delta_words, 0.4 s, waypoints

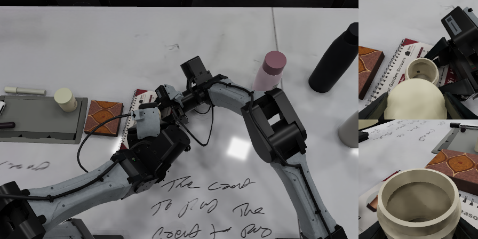R -88 861 399, -89 22 -40, -41 2 91, 49. L -89 778 344, -12 55 83, 99 -1 16, 51. Camera 900, -1 91 42, 100 1 0

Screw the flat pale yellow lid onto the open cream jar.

R down 1 tipaway 0 close 42 L right 6 down 4 away 30 tipaway 6 tipleft 1 close 5
